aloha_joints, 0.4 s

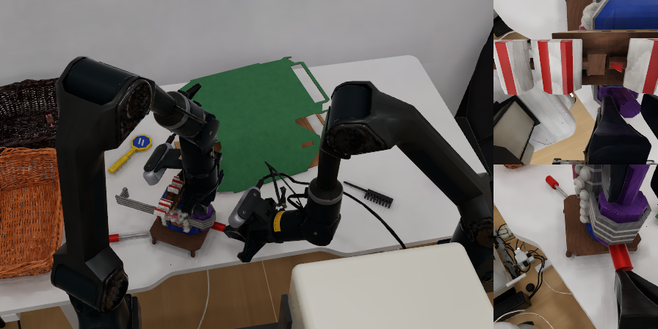R joints 67 138 -43 13 -55 -4, 189 74 61, 44 66 -61, 83 -55 0, 0. L joints -40 107 -48 5 34 -105, 223 122 121, -1 1 -100, 85 -53 -1, 33. Camera -399 157 989, 63 -12 -77, -19 -98 0
[-0.690, 1.866, -0.839, 0.095, 0.586, -1.836, 0.33, 1.176, 2.404, -0.742, 0.230, -0.960, -0.073, 0.00]

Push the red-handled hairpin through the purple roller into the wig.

[-0.671, 1.797, -0.851, 0.084, 0.667, -1.803, 0.34, 1.175, 2.404, -0.747, 0.230, -0.960, -0.074, 0.00]
